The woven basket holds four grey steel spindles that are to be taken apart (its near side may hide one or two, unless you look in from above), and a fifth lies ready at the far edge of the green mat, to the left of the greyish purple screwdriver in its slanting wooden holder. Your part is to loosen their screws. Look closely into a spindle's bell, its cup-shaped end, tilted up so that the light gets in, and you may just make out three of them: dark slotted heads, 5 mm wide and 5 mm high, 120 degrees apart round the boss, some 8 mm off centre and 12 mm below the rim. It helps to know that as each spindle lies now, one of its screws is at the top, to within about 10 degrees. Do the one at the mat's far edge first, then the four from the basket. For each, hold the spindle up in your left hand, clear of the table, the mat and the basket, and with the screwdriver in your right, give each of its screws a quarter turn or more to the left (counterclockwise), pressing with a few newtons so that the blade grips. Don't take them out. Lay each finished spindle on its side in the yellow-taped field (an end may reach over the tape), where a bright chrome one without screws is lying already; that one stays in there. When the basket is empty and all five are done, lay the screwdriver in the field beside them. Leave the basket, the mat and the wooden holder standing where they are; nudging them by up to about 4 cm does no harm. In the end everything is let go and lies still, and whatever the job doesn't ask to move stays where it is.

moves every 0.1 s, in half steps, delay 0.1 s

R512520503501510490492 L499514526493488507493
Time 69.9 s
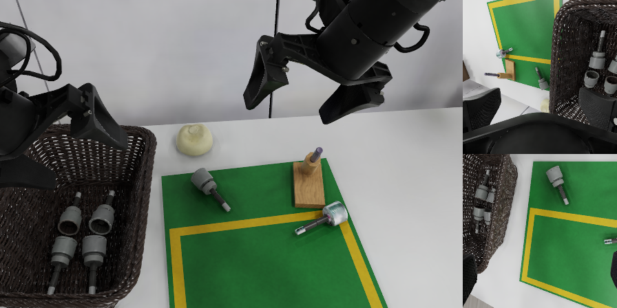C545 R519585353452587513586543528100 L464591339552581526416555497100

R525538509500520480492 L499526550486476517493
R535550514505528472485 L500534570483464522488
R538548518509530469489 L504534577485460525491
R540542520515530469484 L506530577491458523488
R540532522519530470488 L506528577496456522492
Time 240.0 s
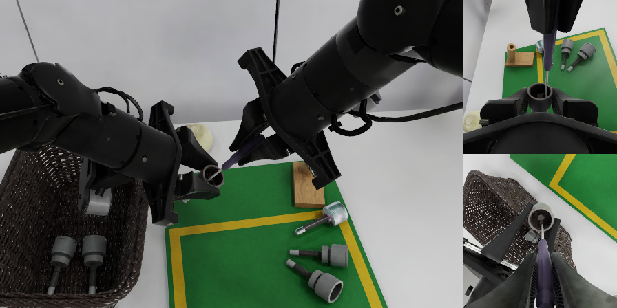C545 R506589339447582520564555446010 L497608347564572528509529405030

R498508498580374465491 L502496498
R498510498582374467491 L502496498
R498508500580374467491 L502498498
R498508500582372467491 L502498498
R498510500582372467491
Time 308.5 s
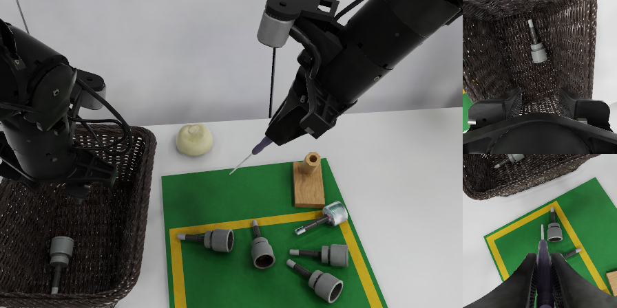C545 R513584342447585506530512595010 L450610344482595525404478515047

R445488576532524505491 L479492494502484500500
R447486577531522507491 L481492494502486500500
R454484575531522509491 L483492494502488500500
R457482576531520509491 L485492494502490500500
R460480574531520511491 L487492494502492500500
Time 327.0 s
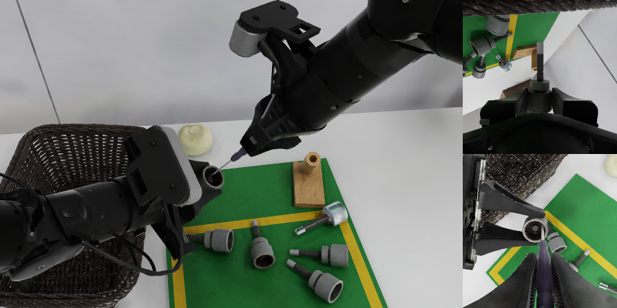C545 R508589344447583520545507589010 L497608347565543563457453577030

R498506500557414478491 L502496498
R498506500530456487491 L502496500
R498508500508488497491 L502496500
R498508500 L502494500
R498508500 L502496500
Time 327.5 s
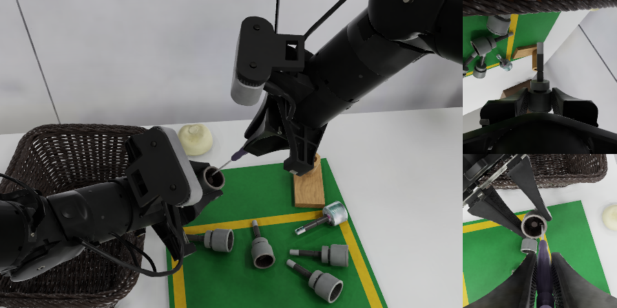C545 R508589344447583520508481598010 L497608347565543563457453577030

R500508500 L502496500
R500508500 L502494500
R498508500 L502496500
R511486493502500500491 L502494500
R526464487504502500491 L502496500
R526460487 L502496500
R523464488 L496502504
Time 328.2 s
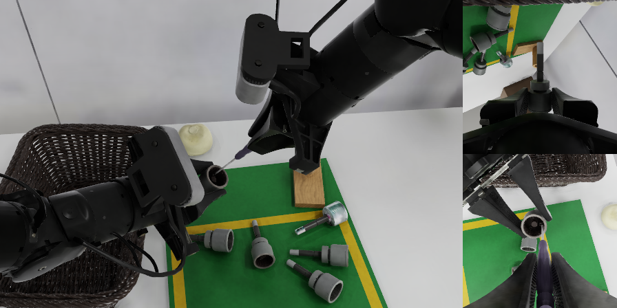C545 R510587343448583521508480598010 L499605346568539562458452577030

R513474491 L485510506496496504490
R509480493 L481516508495494506490
R507482495 L481516508495494506490
R507482495 L481516506495494506490
R507484489474540513491 L483516506495494506490
R508486483447580524491 L483516506495494506490
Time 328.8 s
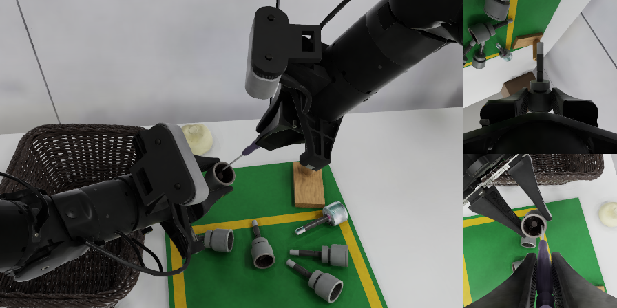C545 R511585343448583521512482598010 L500604346569538562458452577030

R508492479426610534491 L485516506496496504490
R509498477417620537491 L487516505496496504490
R504498480415624537491 L492512503
R500494486415626537491 L494510499
R497492490417626537491 L498508500
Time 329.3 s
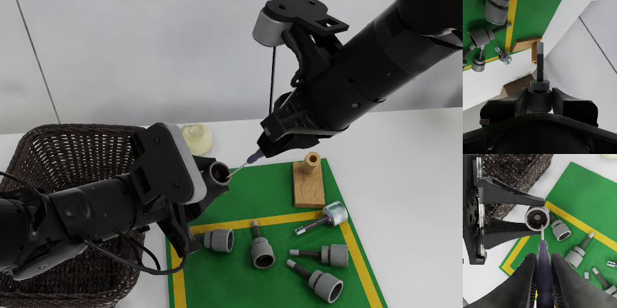C545 R512586339448583519577537552010 L499605346567540562458452577030

R497494494417626537491 L498506500
R498494496419624537491 L498506500
R496494498419624537491 L498506500
R496496498417624537491 L500504498
R496496498417626537491 L500504498
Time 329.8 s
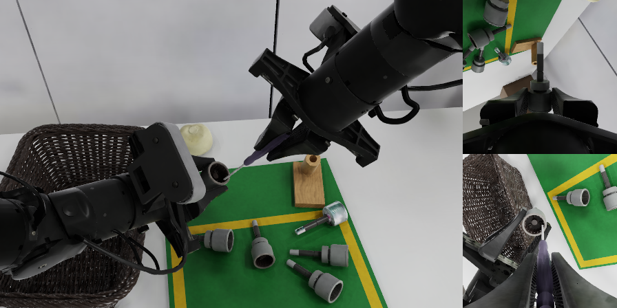C545 R512586339447582520568556452010 L498605346567540562457452577030

R496496498443586526491 L500504498
R498496498470546515491 L500504498
R498496498491514505491 L500504498
R500496498
R500496498
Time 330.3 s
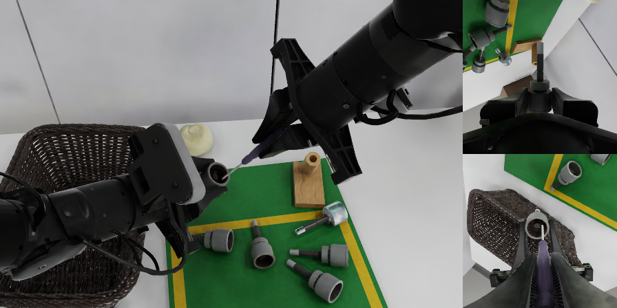C545 R511586338446582520539545420010 L498606346567541562457452577030

R498496498
R500496498
R500496498
R500496498
hold
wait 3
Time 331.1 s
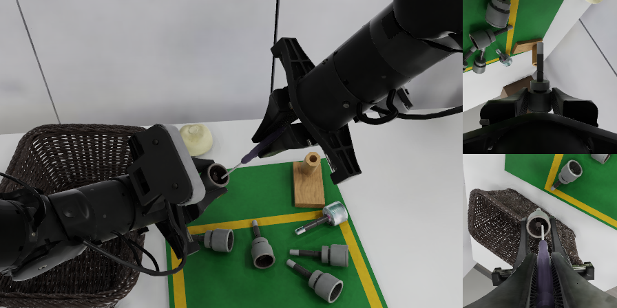C545 R511586338446582521538546419010 L498606346567541562457452577030

R498502498
R496506498
R494508497
R496508500
R496508500
R498510502
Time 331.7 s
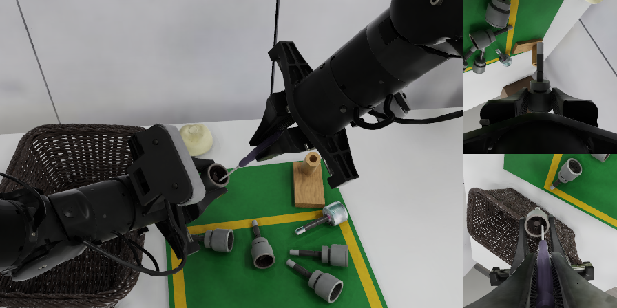C545 R510587338446581521538546420010 L498606346567541562457452577030

R498510502
R496508502
R498506502
R498506502
R500506502
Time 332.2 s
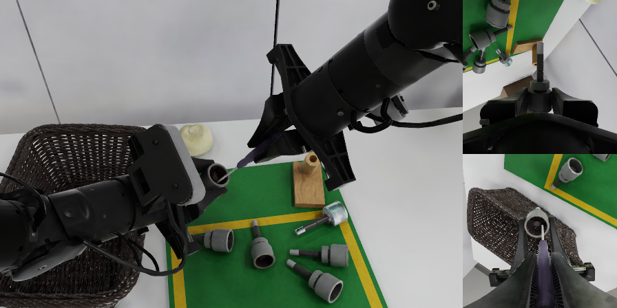C545 R510587338446581521538546420010 L498606346567541562457452577030

R500506502
R500506502
R500506502
R500506502
R500504502
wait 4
R498504502
R498508502
R498508502
R498506500
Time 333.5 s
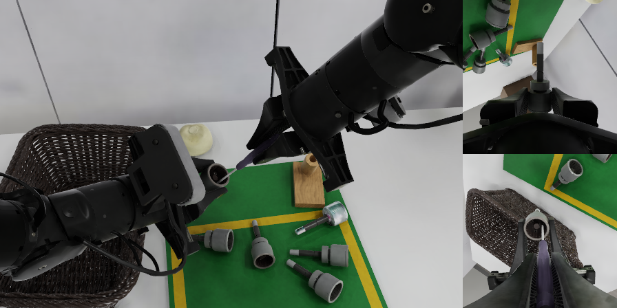C545 R510588338446581521538546420010 L498606346567541562457452577030

R498504500
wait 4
R498504500498500500491
R496506500
R494510501
R494510503496500498491 L502496502
R494510503 L502494500
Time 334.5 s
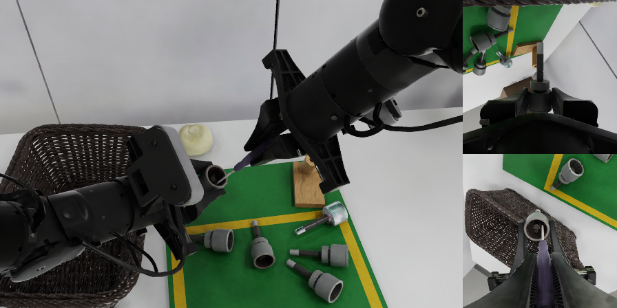C545 R509590339446581520538546419010 L497607346566542562457453577030

R494510503 L504492500
R496506502 L506490499
R498504502 L506488499
R498504502 L508488499
R498504502 L506490499
R498504502 L506490499
R498504500 L506490499
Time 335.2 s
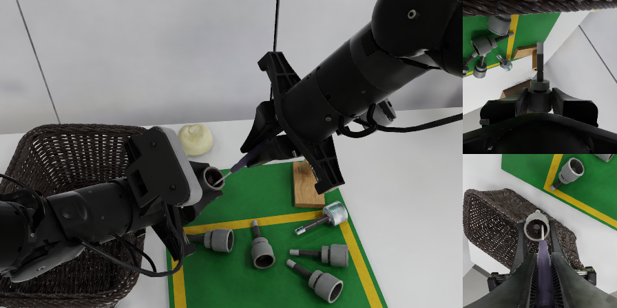C545 R508590339446582520538545419010 L497608347565543563457453577030

R500504500 L508492499
L508492497
L508492497
R500504498525458489491 L506492499
R500504496553418478491 L506492499
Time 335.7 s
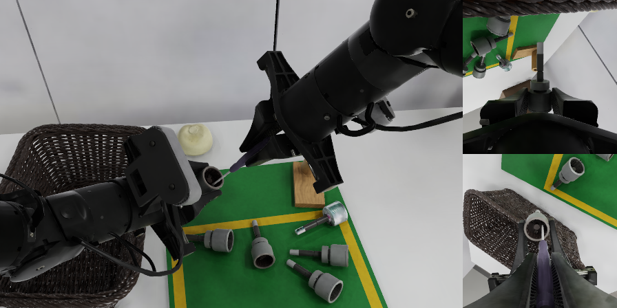C545 R508590339446582520546548426010 L497608347565543563457453577030

R500504496574386470491 L506494499
R500504496582376467491 L506494499
R502504496584374467491 L506494499
R502506498584372467491 L506494499
R504506498584374467491 L506494499
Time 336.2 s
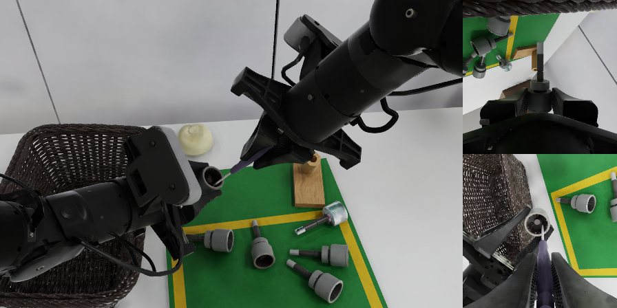C545 R508591339447582519584553506010 L497608347565543563457453577030

R504506500584374467491 L504494498
R504506500584374467491 L504494498
R504504500584374467491 L504496498
R502504502584374467491 L504496498
R502504502584374469491 L504496498
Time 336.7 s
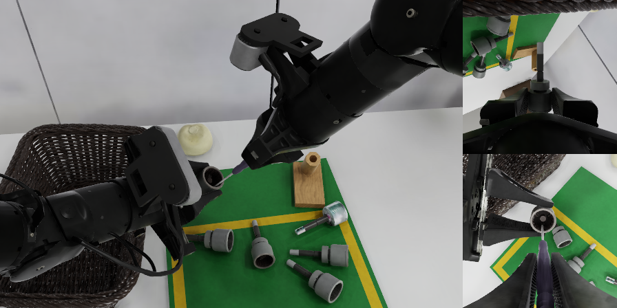C545 R509590340448583519545508589010 L497608347565543563457453577030

R502504502557414478491 L504496498
R502504502531454489491 L504496500
R500504502508486497491 L502496500
L502496500
L502496500
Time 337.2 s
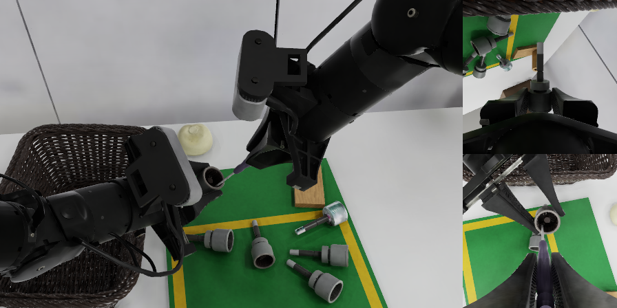C545 R509590340448583519508482598010 L497608347565543563457453577030

L502496500
L502496500
R500504502
R513482493504500502491
R528462485508500503491
R530460483506500503491
R526464485 L494506501
R515478488 L486518502495496506490
R509484489 L481524504493496507490
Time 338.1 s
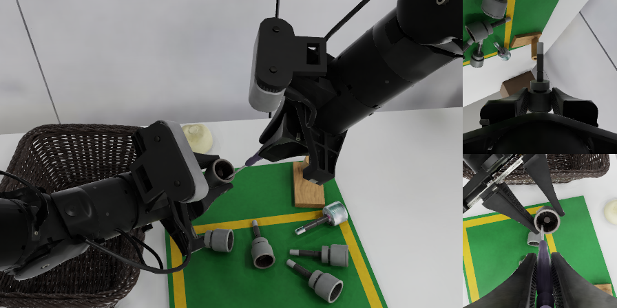C545 R512586339448583521509481598010 L500604346569538562457452577030

R507486491 L479524506493494507490
R507486491 L479522506495494506490
R503482494476538514491 L481520506495494506490
R498480496449578525491 L481520506495494506490
R496478498428610532491 L483518504495496506490
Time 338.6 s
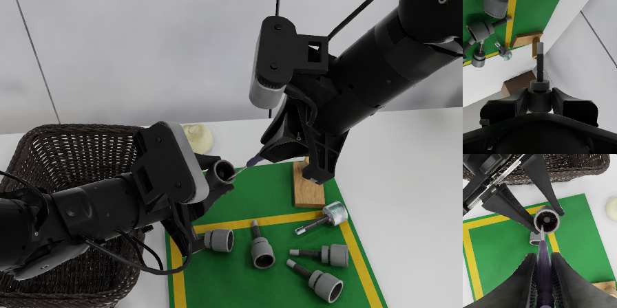C545 R512586339448583520525492596010 L500604346569538562458452577030

R494474499420620535491 L488516503496496504490
R494476501419624537491 L492512501
R496482504418624535491 L496510498
R496490504418624535491 L498508498
R498494504418622535491 L498504500
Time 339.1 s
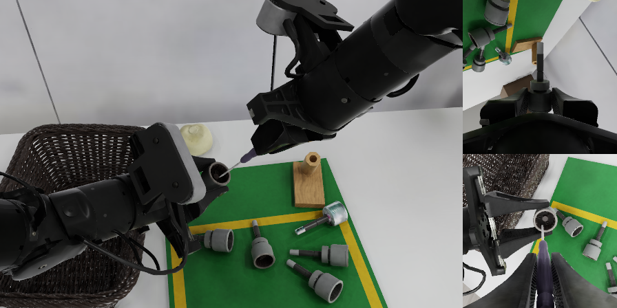C545 R510584338446582520584550522010 L499606346567540562457452577030

R498496502418622535491 L500504500
R498496504418622535491
R498494504418624535491
R497494506418624535491
R497492506447584524491
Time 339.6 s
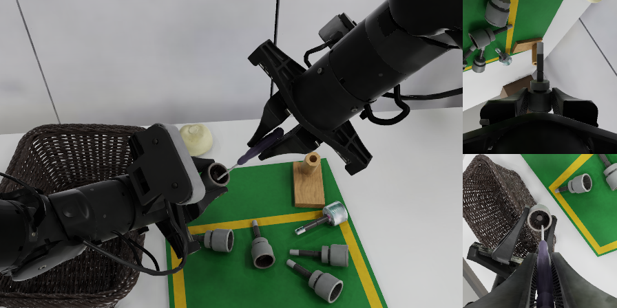C545 R510585338446582519555551434010 L498606346567540562457452577030

R499490506474544513491
R499490506495514506491
R499490506502506504491
R499488506
R499490506
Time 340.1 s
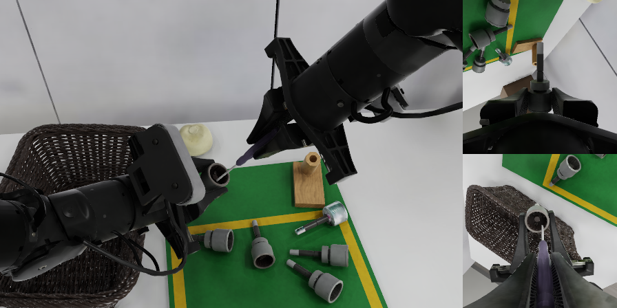C545 R510585338446582519538544419010 L498606346567541562457452577030

R499490506
R500492504
R500492502
R500494502
R500494500
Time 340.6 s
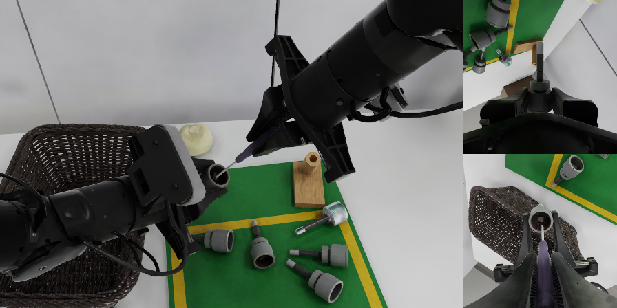C545 R509585338446581521537546419010 L498606346567541562457452577030

R502494500
R502496500
R500496500
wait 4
R498502500
R494504501
R492506501
R492508501
R490510501
R490512501
R490514501
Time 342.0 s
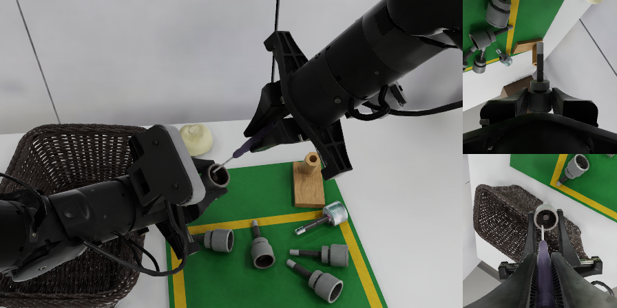C545 R509584339445580522537547420010 L498606346567541562457452577030

R492516501
R494516501
R494516501
R494516499
R494516499
R494516499
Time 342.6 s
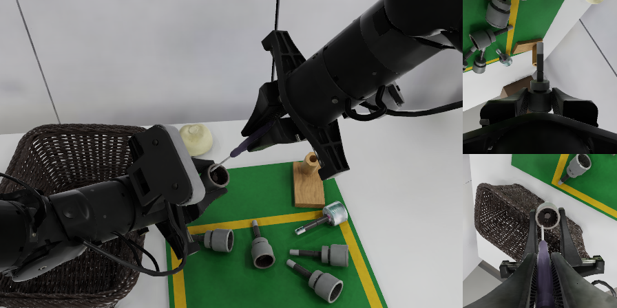C545 R508584339445580522536547420010 L498606346567541562457453577030

R496514500
R498512500 L502496500
R500508500 L502492500
R500506498 L502492500
R500506498 L504492500
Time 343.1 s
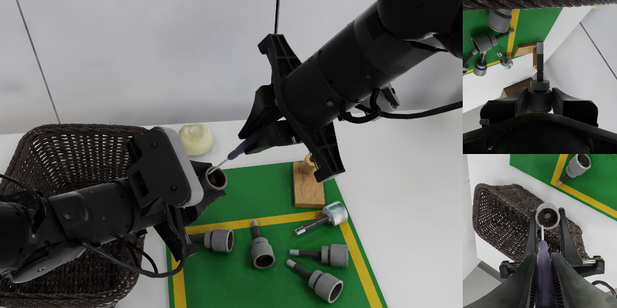C545 R507585339445581522536547419010 L498607346566542562457453577030

R502504498 L504492500
R502504498 L502492500
R500504498 L502492500
R500504498 L502492500
R500504498 L502492500
L502494500
L502494500
L502494500
L502494500
L502494500
L502494500
L502494500
L502496500
L502496500
L502496500
R506490497 L502496500
R511480495
R515476494
R517470494
R517474494
R513476493
R511478495 L498502502
R511480495 L496504502
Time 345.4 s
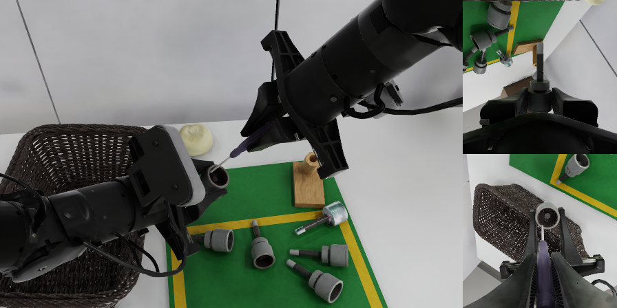C545 R508584339445581521536546419010 L498606346567541562457453577030

R513480495 L496504502
R514482498 L498504502
R512484499 L496506502
R510484503 L492516499
R508486505 L492516499496498504490
R507488507506498501491 L494516499
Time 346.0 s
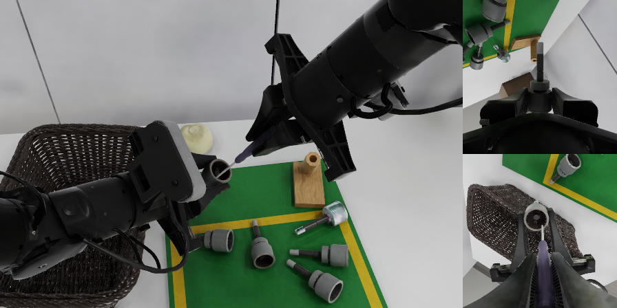C545 R510584337446582519538543418010 L499604346568539562457452576030

R503490506506500501491 L494516497
R501490506506500501491 L496514498
R501492508506500501491 L496514498
R499492508506500503491 L496512498
R499494510506500503491 L498510498
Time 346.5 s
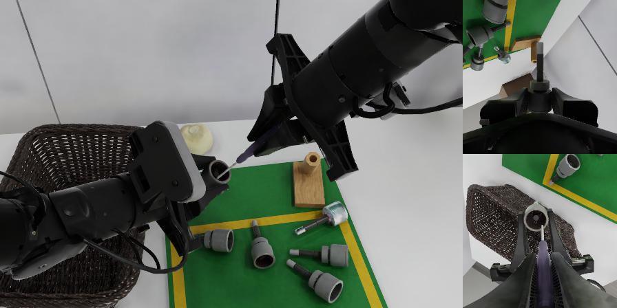C545 R510584337446582518538543418010 L499605346567540562457452577030

R499494510506500503491 L498506500
R499494510506500503491 L500504500
R499494510506500503491
R499494508
R499494508
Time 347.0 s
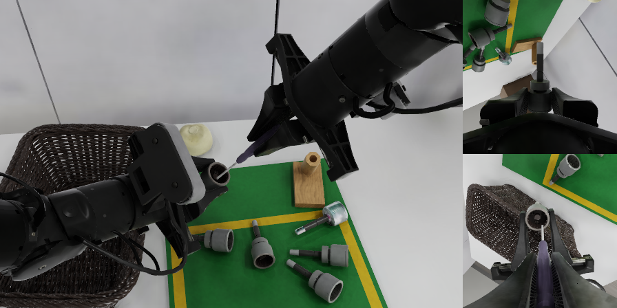C545 R510584337446582518539544419010 L498605346567540562457453577030

R499494508
R499494508
R499496508
R500496504
hold
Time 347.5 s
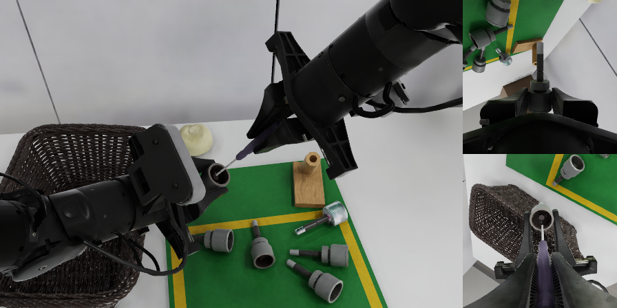C545 R510584338445581520538546420010 L498606346567540562457453577030

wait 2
R498500500
R494504501
R492506501
R490508501
R490512501
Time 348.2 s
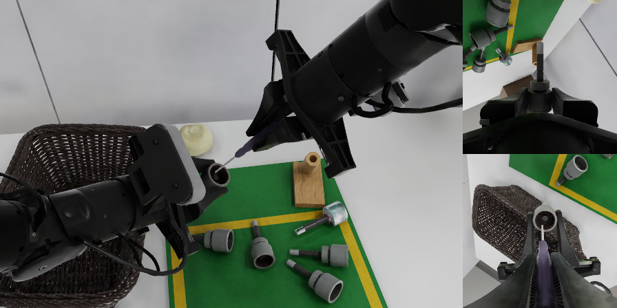C545 R509584339445581521537547420010 L498606346567540562457453577030

R488512499
R488514499
R490516499
R492514497
R492512497
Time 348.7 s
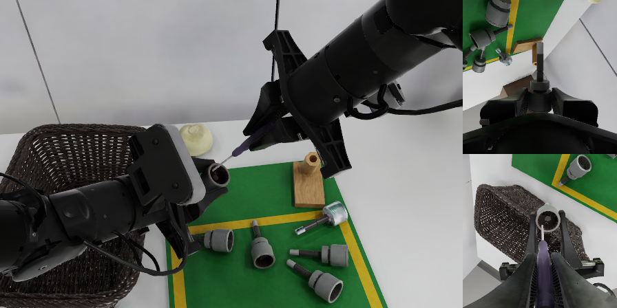C545 R509585339445580522537547420010 L498606346567540562457453577030

R492512497
R494510497
R494510497
R494510497
R496506500
hold
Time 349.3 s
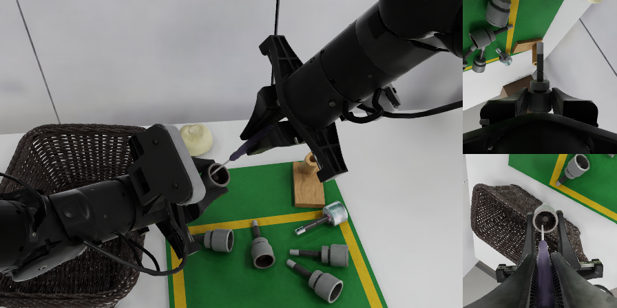C545 R508586339445581521538546420010 L498606346567540562457453577030

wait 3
R498502500
R496506502
R496506502
R498506500
R500504498
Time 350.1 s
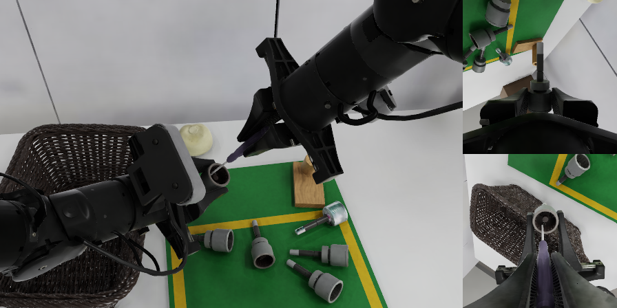C545 R507587339445581521537546420010 L498606346567540562457453577030

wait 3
R500504498498500498491
R500506498
R500506498
R500506498
R500506498
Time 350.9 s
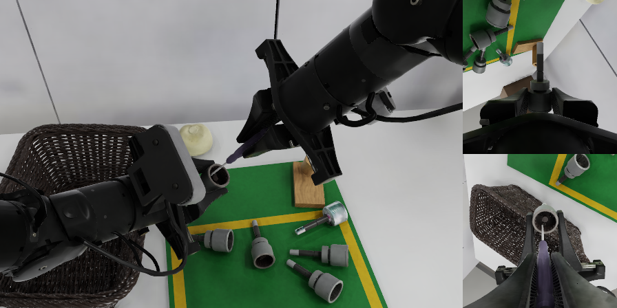C545 R507587339445581521537546419010 L498606346567541562457453577030

R500506498
R500506498
R500506498
R500504498
R500504498
hold
R498506500
R496508502498498498491
R496510502
R494510503496498498491 L500496500
R494508503 L502492500
R494510503 L502490500
R498508502 L506490499
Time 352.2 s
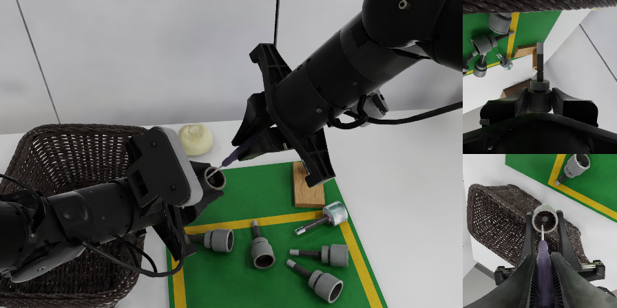C545 R506588339445581520538545419010 L497608346566542562457453577030

R498506502 L506490499
R498506502 L506490501
R500506502 L506490501
R500506502 L506490501
R500506502 L506490501
R500506502 L506490499
R500504500 L506492499
R500504500 L506492499
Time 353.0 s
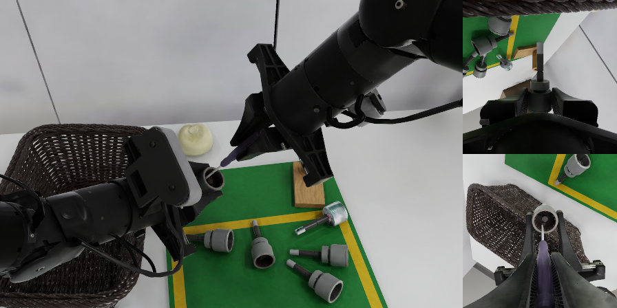C545 R505588340445581520538545419010 L497608347565543562457453577030

R500504500 L506492499
R500504500525460489491 L506492499
R500504498553418478491 L506492499
R500506498574388470491 L506494499
R502506498582376467491 L504494498
R502506498582374467491 L504494498
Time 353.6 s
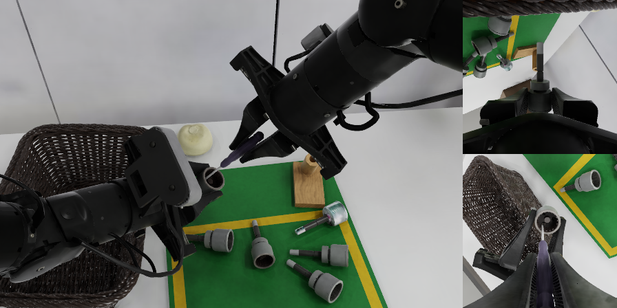C545 R506589340446582519574557465010 L497608346565543562457453577030

R502506498584374467491 L504494498
R504506500584374467491 L504494500
R504506502584374467491 L504496500
R504506502584374467491 L504494500
R504506502584374467491 L504496500
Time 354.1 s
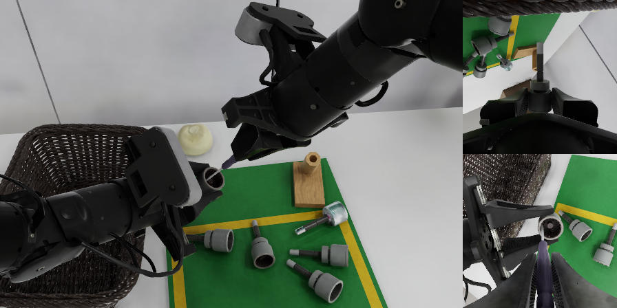C545 R506589340447583518570531564010 L497608347565543562457453577030

R504506504584374469491 L504496500
R502504504584374469491 L504496500
R502506504559414478491 L502496498
R502506504531456489491 L502496498
R502506504510486497491
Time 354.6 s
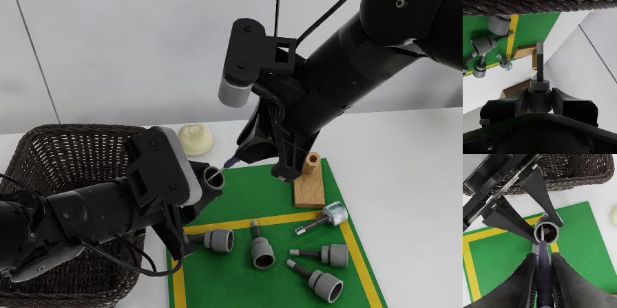C545 R506588340447583519509483598010 L497608347565542563457453577030

R502506504
R502506504
R502506504
R502506504
R502506504
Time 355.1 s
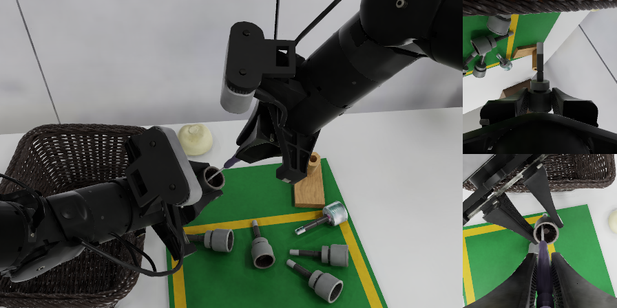C545 R506588340447583519507482598010 L497608347566542562457453577030

R514484498
R529464491
R542446486
R546432483 L494504503
R554424482502500504491 L485528512496492518490
R563420479503500508491 L478558520490488533490
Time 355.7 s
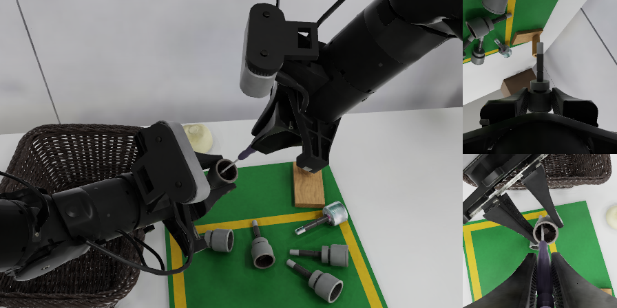C545 R512582338448584517507484598010 L502601346570535562458450576030

R556424482505500511491 L472576519486484539490
R555420480512498523491 L462598516479480546490
R554418482516498534491 L460612512474480551490
R556420486522500539491 L464622500470484557490
R552424486524500539491 L465628490467486561490
